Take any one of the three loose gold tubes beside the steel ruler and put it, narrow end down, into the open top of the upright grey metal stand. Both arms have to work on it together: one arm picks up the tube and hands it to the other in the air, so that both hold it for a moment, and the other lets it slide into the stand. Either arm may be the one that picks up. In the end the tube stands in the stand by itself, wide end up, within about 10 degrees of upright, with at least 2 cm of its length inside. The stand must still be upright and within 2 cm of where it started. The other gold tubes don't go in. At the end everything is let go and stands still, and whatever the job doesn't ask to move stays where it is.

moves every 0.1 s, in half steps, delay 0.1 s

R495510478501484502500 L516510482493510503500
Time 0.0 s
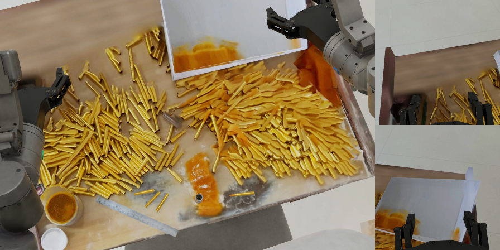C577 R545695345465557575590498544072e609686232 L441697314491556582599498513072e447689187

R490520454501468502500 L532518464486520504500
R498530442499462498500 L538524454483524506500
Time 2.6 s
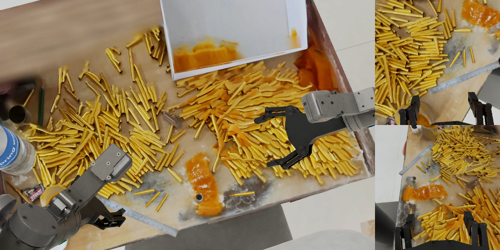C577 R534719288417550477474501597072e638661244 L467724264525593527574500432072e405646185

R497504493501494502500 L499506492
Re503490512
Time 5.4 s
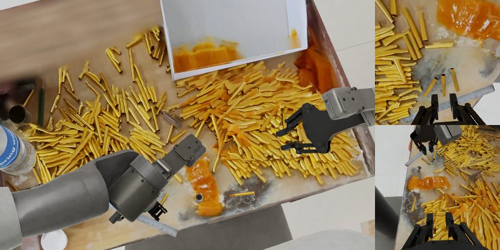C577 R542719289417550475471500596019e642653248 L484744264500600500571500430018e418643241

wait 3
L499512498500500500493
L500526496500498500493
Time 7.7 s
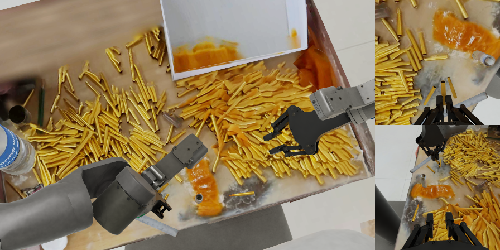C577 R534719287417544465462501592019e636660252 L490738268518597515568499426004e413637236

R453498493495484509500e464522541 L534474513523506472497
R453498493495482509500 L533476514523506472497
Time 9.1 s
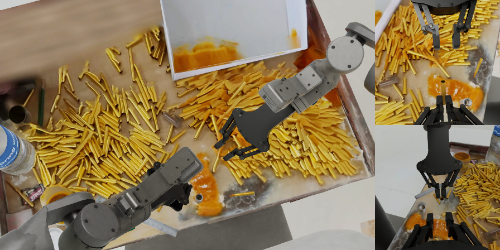C577 R515719283423530444441500581019e618667270 L505727276557571542559500420004e405636222

R495498498e499488516
Re502486514
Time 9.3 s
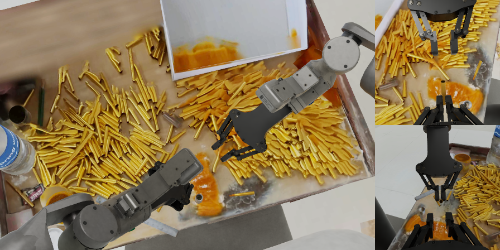C577 R514718283423529444441500581019e618666271 L505727276557571542559500419004e405637222

hold
hold
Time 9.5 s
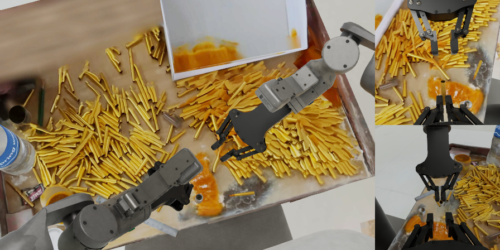C577 R514718283423529443441500581019e618665272 L505727276557571542559500419004e405637222

hold
R482506490
R468512484502498499500
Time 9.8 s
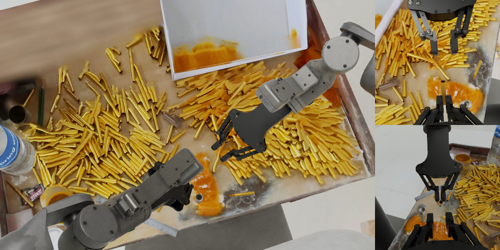C577 R513719283423530444441500581019e617666272 L505727276557571542559500419004e405637222

R464514479
R468510484
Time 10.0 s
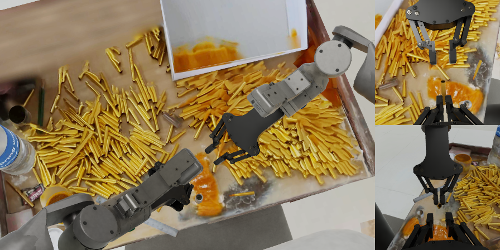C577 R509720281424530443440500580019e615667272 L505727276557571542559500419004e405637222

R476508487e491492515
R483508488e496488515
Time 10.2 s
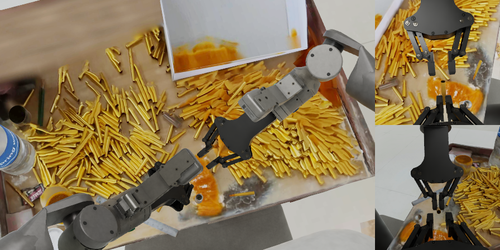C577 R507721280423529443441500580019e614667273 L505727276557571542559500419004e405637222

R491508489
R489506490
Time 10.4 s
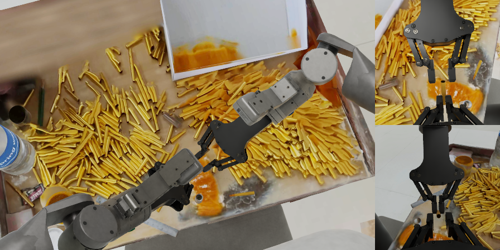C577 R506722279423530443440500580019e614666274 L505727276557571542559500419004e405637222

R490504492
R490504492500500500495
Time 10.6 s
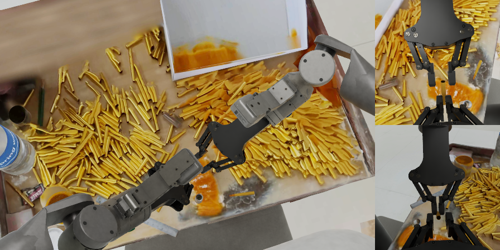C577 R505722278423530443440500580019e613666274 L505727276557571542559500419004e405637222

R489504490499500498495
R492504488499500498493e498492510
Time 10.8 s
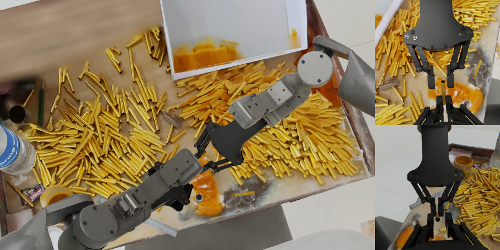C577 R504722278423531443441500580015e613666275 L505727276557571542559500419004e405637222

R496504491500500500495e499490512
R501502497502498499487
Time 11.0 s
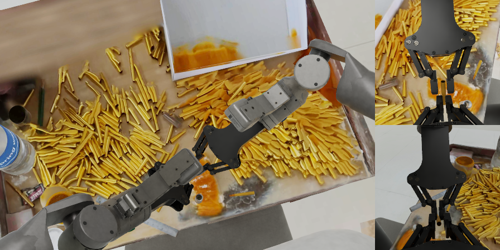C577 R503723277423530443441500580011e613666275 L505727276557571542559500419004e405637222

R500500500500500500489
hold
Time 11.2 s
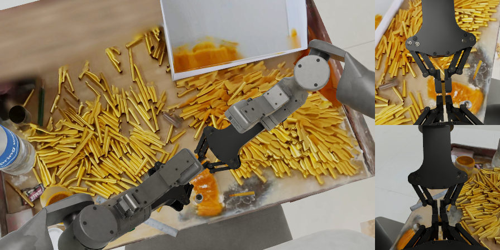C577 R503723277424531443440500580005e613665276 L505727276557571542559500419004e405637222

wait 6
L500500500500500500515
L500500500500500500515
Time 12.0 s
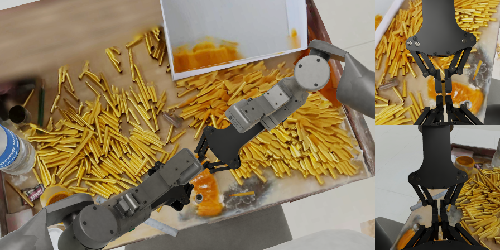C577 R503723277423530443441500580005e613665276 L505727276557571542559500419011e405637222

L500500500500500500512
hold
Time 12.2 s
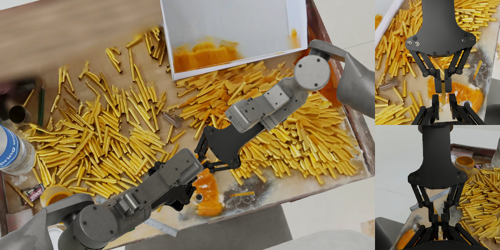C577 R503723277423530443441500580005e613665276 L505727276557571542559500419018e405637222

hold
hold
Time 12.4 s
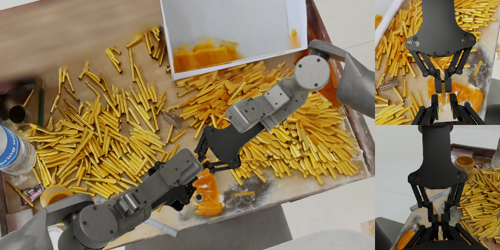C577 R503723277423530443441500580005e613665276 L505727276557571542559500420018e405636221

hold
L494494496
L490488492
R504496498504502494496 L489482490
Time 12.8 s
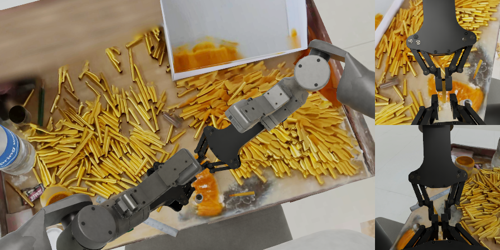C577 R504723277423531444441500581005e614665276 L504726275557571542560500420018e404635219

R509494496508504488496 L491482489
R509494487511506480496 L489486490
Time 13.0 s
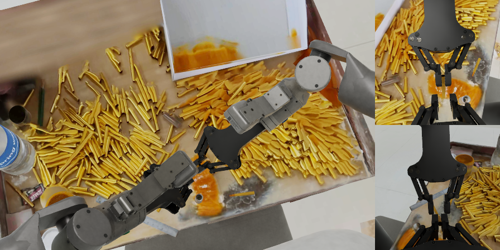C577 R504722277424535446442501582005e616663275 L503725274557571542560500420018e404635218

R507498481514508474496 L488488488
R504498476516508473496 L479488483
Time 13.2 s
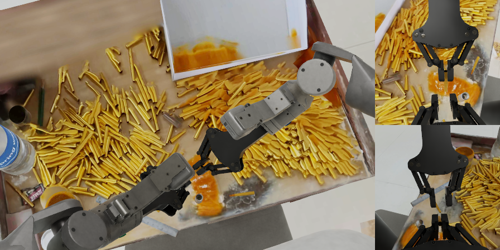C577 R505723275426545450445502584005e619661275 L501724273557571542559500420018e403633215

R504498476516508473496 L470488477
R504498476516508473496 L463490473
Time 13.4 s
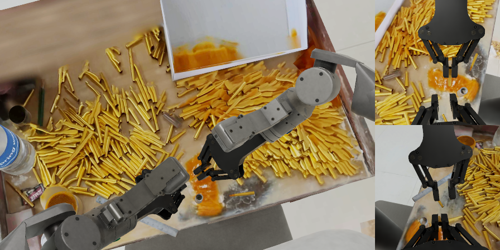C577 R505724273429555456449503586005e622658275 L498723271557571542559500419018e402632211

R504498476516508473496 L463490471
R503498479515508475496 L466492474
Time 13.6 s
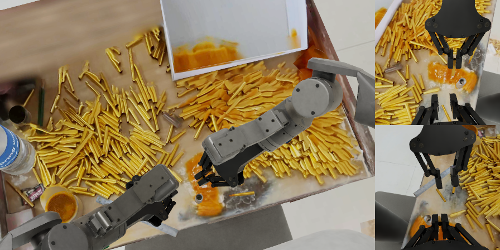C577 R506724271434565462452503588005e623657275 L494722268557571542559500419018e401630205

R501496482512506479496 L470494478
R500498487510504482496 L476494482e498496448
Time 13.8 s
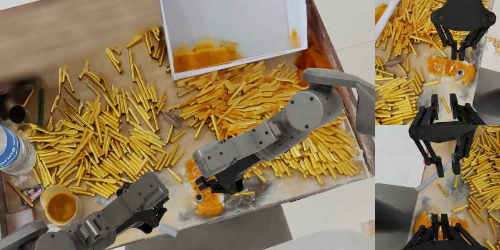C577 R507724270439572467455503589005e623656276 L491722266557571542559500419018e400628199

R499496492507502492496 L487496491e500500467
R500498491509504487496 L497498497
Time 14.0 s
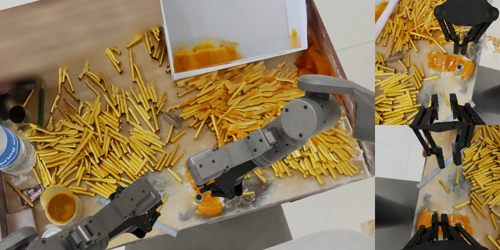C577 R506724269441575469456502590005e623656276 L489721265557571542560500420018e400628196

R504504489513508476496
R495504485511504482496
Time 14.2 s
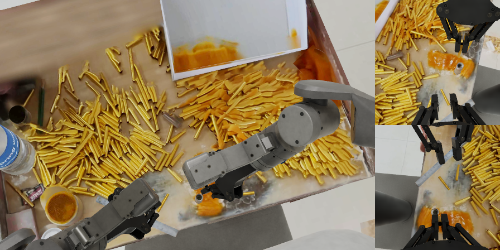C577 R508725268447581475460502592005e621657277 L489722264557571542560500420018e400628195

R492506486508502488496
R496510491508504488496
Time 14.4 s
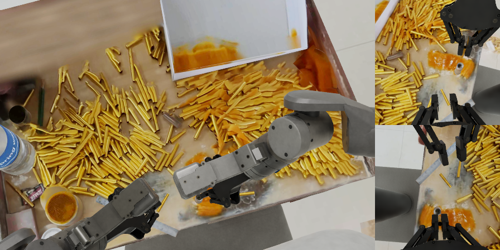C577 R507726267451584478461502592005e619658278 L489721265557571542559500420018e400628195

R496510491508504490496
R496510491507502490496
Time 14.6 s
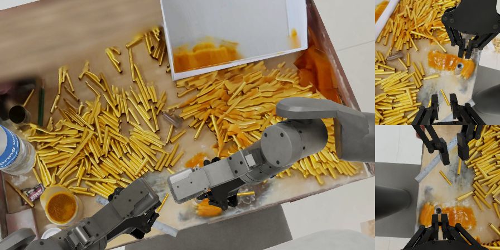C577 R507727267454587482463500593005e617659279 L489721265557571542559500420018e400628195

R497506493
R497500497
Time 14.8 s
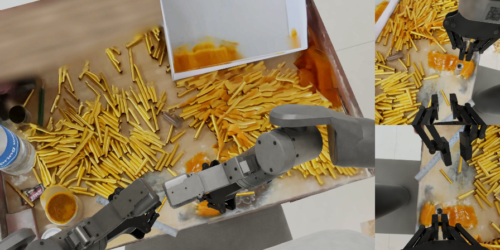C577 R507728265456588482463500593005e615660279 L489721265557571542559500419018e400628195

hold
hold
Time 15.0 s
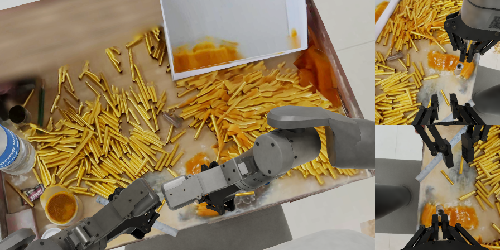C577 R507728266456588482463500593005e615660279 L489721265557571542559500419018e400628195

hold
R495502502
R492506501
R492508501
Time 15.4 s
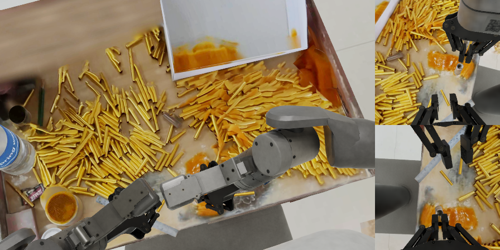C577 R506728266456588483463500593005e614661280 L489721265557571542559500419018e400628195

R496510500
R497510499
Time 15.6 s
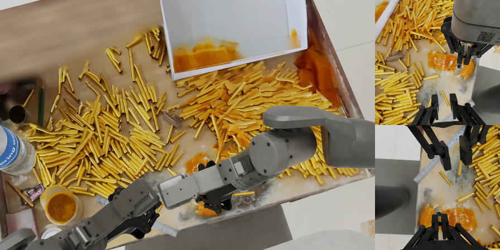C577 R505729266456588483463500593005e613661280 L489721265557571542559500419018e400628195

R498510496
R499512498
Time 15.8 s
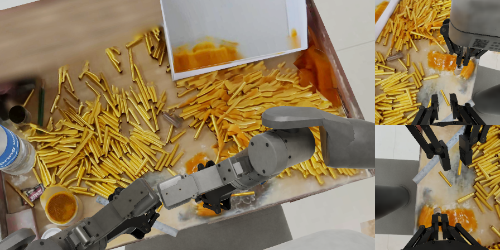C577 R505730266457588483463500593005e613661279 L489721265557571542559500419018e400628195

R499514498
R501516497
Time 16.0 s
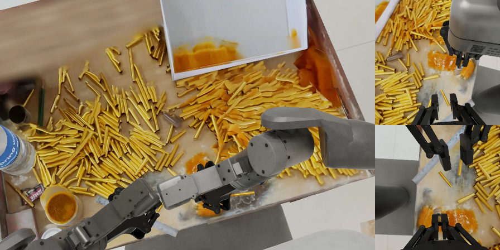C577 R505731266456588483463500593005e613662279 L489721265557571542559500419018e400628195

R500516496
R500512496
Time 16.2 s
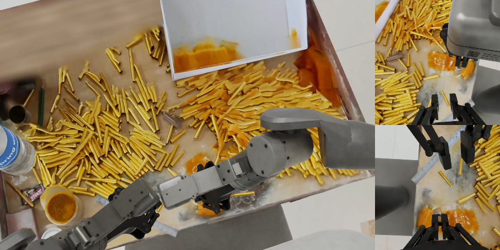C577 R505733266456588483463500593005e613662279 L489721265557571542559500419018e400628195

R499512498
R499514498e498496505
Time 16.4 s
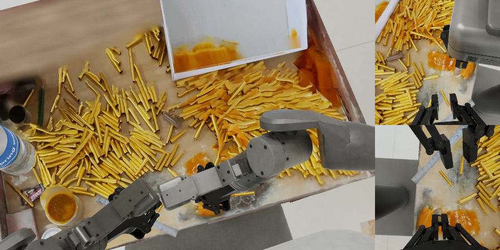C577 R505733266456588483463500593005e613662279 L489721265557571542559500419018e400628195

R501510497e498494505
hold
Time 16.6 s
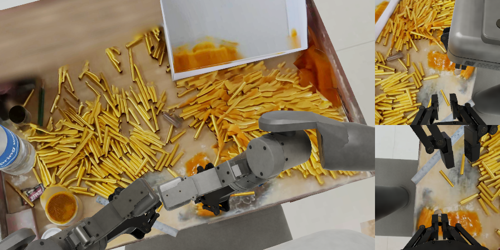C577 R505735266457588483463500593005e613662279 L489721265557571542559500419018e400628195

hold
hold
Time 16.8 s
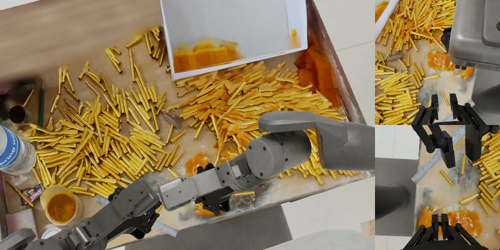C577 R505735266456588483463500593005e613662279 L489721265557571542559500419018e400628195

hold
R500500500498500501514
R500500500500500500510
R501502502500500500507
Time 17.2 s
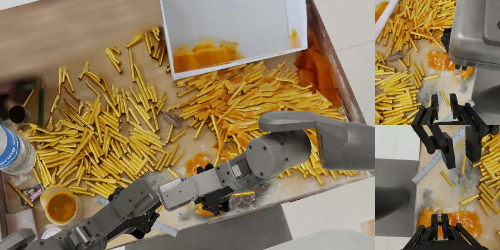C577 R505735266456588482463500593014e613662279 L489721265557571542559500419018e400628195

hold
hold
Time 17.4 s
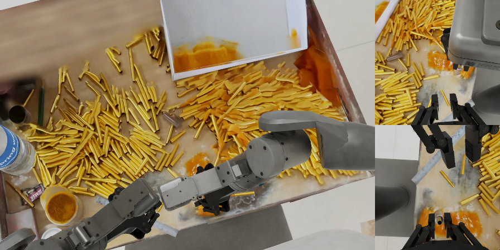C577 R505735266456588482463500593014e613662279 L489721265557571542559500419018e400628195

hold
R505488502500500500509
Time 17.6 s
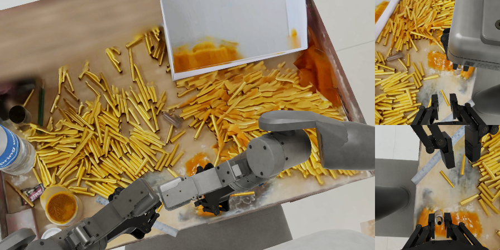C577 R505735266456588482463500593014e613661279 L489721265557571542559500419018e400628195

R508476503500500500509
R519466509500500500511
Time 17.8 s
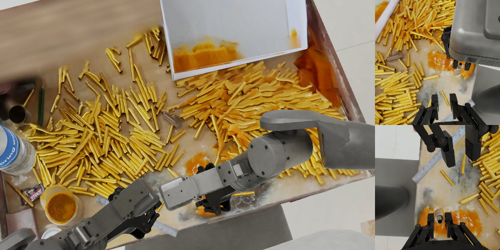C577 R506733266456588482463500593021e614660280 L489721265557571542559500419018e400628195

R531462515500500500507
R545458521502502499510
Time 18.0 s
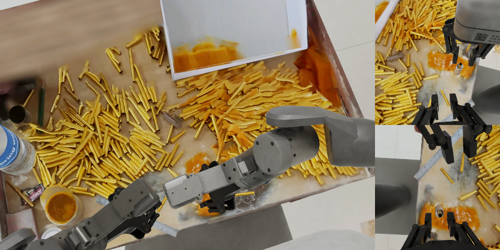C577 R509729267456588482463501593026e617658280 L489721265557571542559500419018e400628195

R553454524502500499507
R533470516500500500505
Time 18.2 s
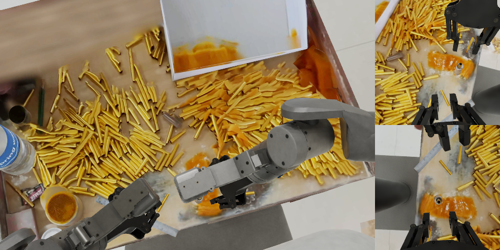C577 R514725269457588482463501593032e621654279 L489721265557571542559500419018e400628195

R509488509
hold
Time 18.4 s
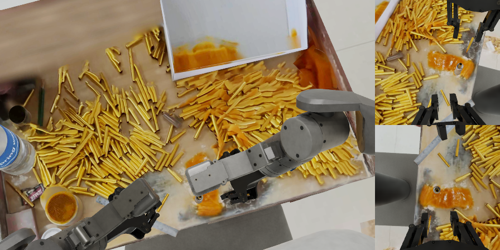C577 R516724270457588482463501593033e623652279 L489721265557571542559500419018e400628195

hold
hold
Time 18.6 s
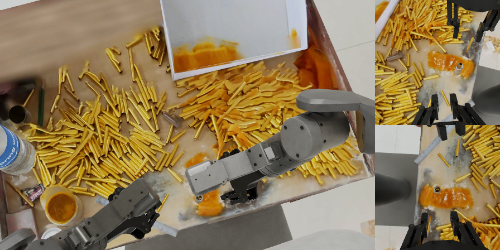C577 R516724270457588482463501593033e623652279 L489721265557571542559500419018e400628195

hold
hold
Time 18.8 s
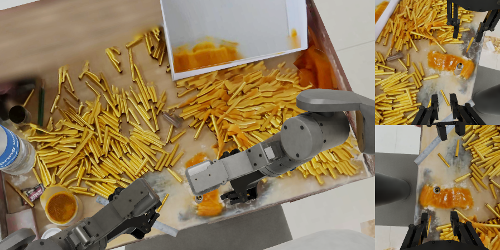C577 R516724270457588482463500593033e623652279 L489721265557571542559500419018e400628195

hold
hold
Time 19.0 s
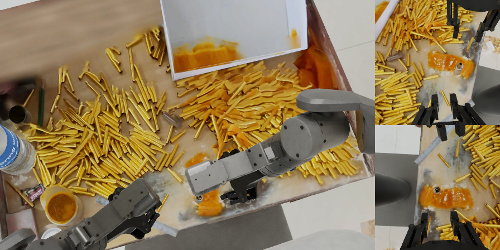C577 R516724270457588482463500593033e623652279 L489721265557571542559500419018e400628195

hold
hold
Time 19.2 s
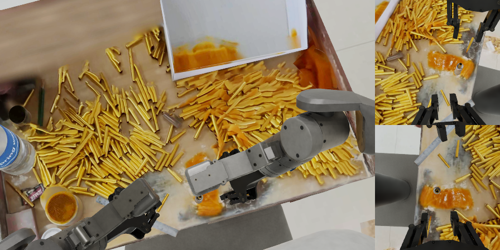C577 R516724270457588482463500593033e623652279 L489721265557571542559500419018e400628195

hold
hold
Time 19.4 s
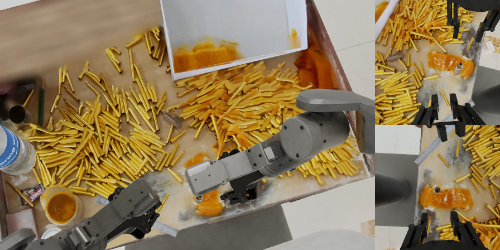C577 R515724270457588482463500593033e623652279 L489721265557571542559500419018e400628195

hold
hold
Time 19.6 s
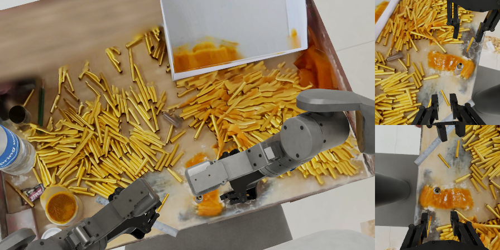C577 R515724270457588482463500593033e623652279 L489721265557571542559500419018e400628195

done
